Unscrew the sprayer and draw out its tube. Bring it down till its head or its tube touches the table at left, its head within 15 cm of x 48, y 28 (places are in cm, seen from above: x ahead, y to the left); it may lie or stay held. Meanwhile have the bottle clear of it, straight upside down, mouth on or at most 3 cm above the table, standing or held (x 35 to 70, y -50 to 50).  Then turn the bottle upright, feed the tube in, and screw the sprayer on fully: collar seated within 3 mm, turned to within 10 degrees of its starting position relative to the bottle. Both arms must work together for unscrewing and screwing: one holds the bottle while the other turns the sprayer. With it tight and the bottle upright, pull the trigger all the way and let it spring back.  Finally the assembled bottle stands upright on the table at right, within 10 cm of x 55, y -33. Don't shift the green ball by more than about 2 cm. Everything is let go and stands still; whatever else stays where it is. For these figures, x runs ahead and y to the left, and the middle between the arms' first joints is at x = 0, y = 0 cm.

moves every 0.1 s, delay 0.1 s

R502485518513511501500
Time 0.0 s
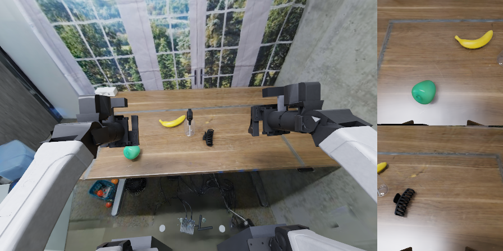C546 R566601342491566574599500512073 L442606332493570571600501509074

R504469536526521503500
R489470541534524505500
R474480537535523507500
R453507528528517508500
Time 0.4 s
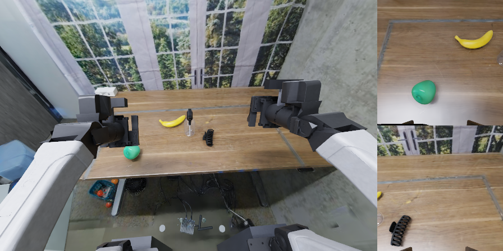C546 R563593351500547588600500500073 L442606332493570571600501509074

R441522525524514508500
R436529522522513507500
R436533519521512506500
R441533515520512505500
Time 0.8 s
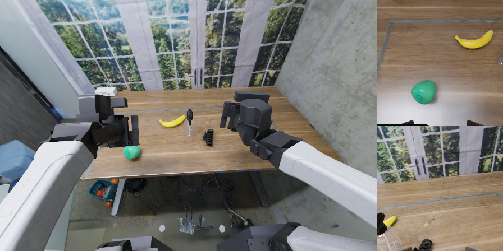C546 R540599357503525597600505495073 L442606332493570571600501509074

R444531512521512504500
R448534511518514502500
R452540508514516499500
R461556506507520494500
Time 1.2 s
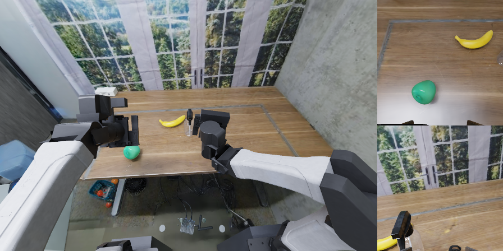C546 R517613360509510599599507490073 L442606332493570571600501509074

R465563506504523492500
R470568508501524492500
R474572509498524492500
R479559512498520494500
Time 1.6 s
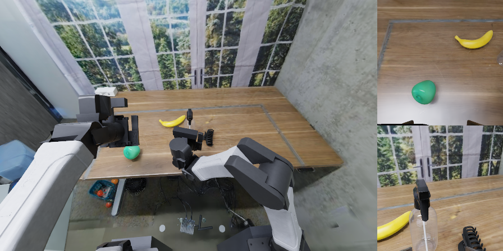C546 R501634364527505596596499473073 L442606332493570571600501509074

R482548514499516496500
R490533510499511498500
R494526507498507498500
R501522501497505496500
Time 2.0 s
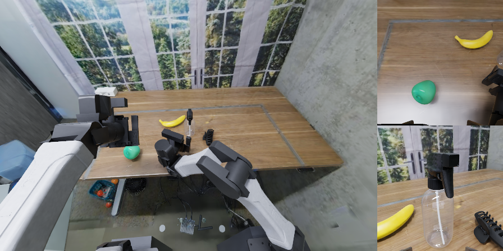C546 R493644370539503592592502461073 L442606332493570571600501509074

R504521498496503495500
R507521497496502494500
R508520497495501493500
R507520497495501493500
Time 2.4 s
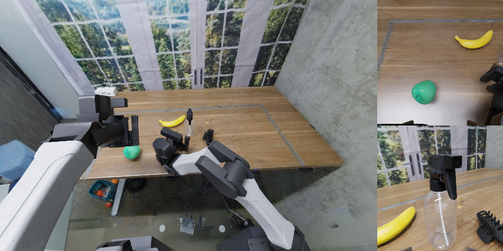C546 R492644371541503591591505459073 L442606332493570571600501509074

R506520496495501493500
R506520496495501493500
R506520496495501493500
R506520496495501493500
R506520496495501493500
R506519496496500494500
R505516497497500495500
R504510497498500497500
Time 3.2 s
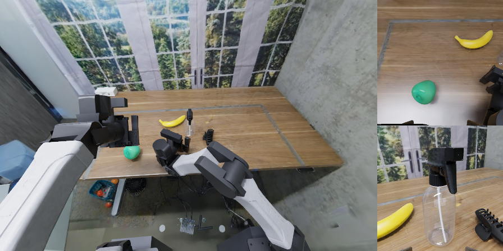C546 R492646371542503591591501458073 L442606332493570571600501509074

R503507498
R503506498
R503506498
R503506498
R503506498
R503506498
R503506498
R503505498
R502503499
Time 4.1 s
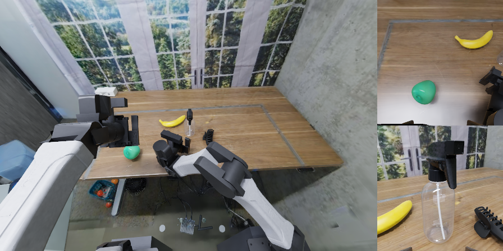C546 R493648371542504591591499458073 L442606332493570571600501509074

hold
hold
hold
R498496509501497500500
R497493519502494500500
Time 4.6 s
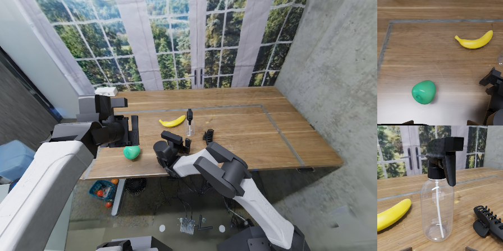C546 R493649370542504591591499458073 L442606332493570571600501509074

R501499530503494500500
R504503538504495501500
R506502543505496502500
R505498543505496503500
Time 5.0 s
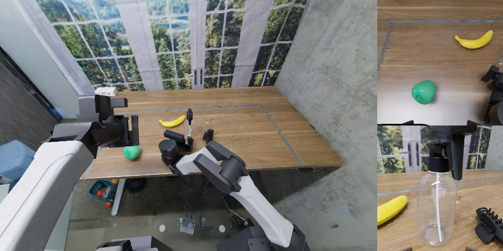C546 R497654377541504591591492459073 L442606332493570571600501509074

R504490540506497505500
R507492536506498504500
R505493528505499504500
R502493522505499504500
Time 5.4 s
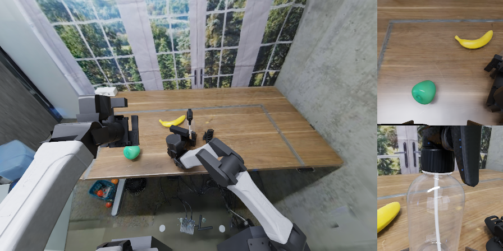C546 R502655387543502590590495458073 L442606332493570571600501509074

R498493515504498503500
R496492511503498502500
R494494506502498502500
R493496503
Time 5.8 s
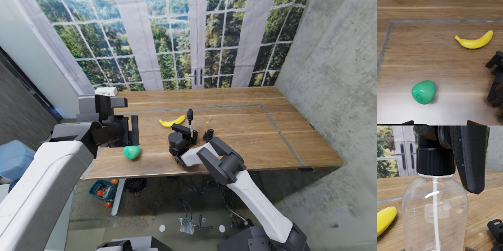C546 R503656390543501590590496457073 L442606332493570571600501509074

R493496503
R493496503
R493496503
R494496503
R494496504
R495496503
R495496503
R495496503
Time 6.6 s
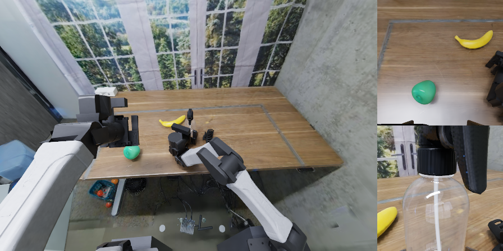C546 R503656390543501590590497457073 L442606332493570571600501509074

R496496503
R496496503
R496496503
R496496503
R496496503
R496496503
R496496502
R497496502
R498496501
R498496501
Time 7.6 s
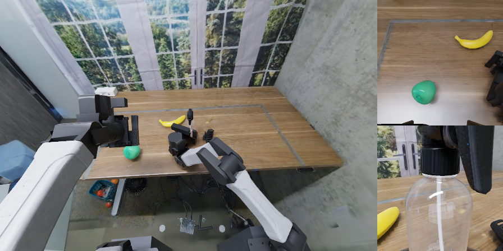C546 R502656390542501591591497458073 L442606332493570571600501509074

R498496501
R499496501
R499496501
R499496501
R499496501
R499496501
R500496501
R499496501
R496489500
R493481499502500502500
R494482499
R495483499
R497488499501501501500
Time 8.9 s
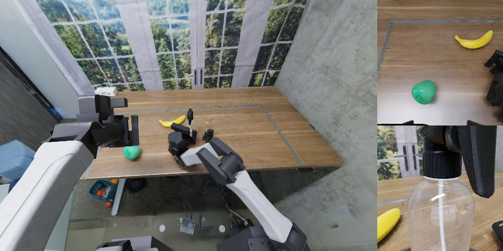C546 R502655391542501591591498458073 L442606332493570571600501509074

R499493499500501500500
R499493499
R499494498
R499494498
R500493499
R500493499
R500493499
R499493498
R499494498
R499494499
R499493499
R499494498
R500494498
R500494498
R500494498500501500460 L500500500500500500486
R500494498500501500460 L500500500500500500486
R500494498500501500460
R500494498500501500460
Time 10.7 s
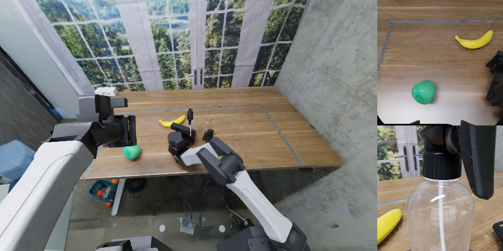C546 R502655391542501591591498458059 L442606332493570571600501509057

R500495498499501499460
R500496498498501499460
R501495497497501498490
R502495496496500496490
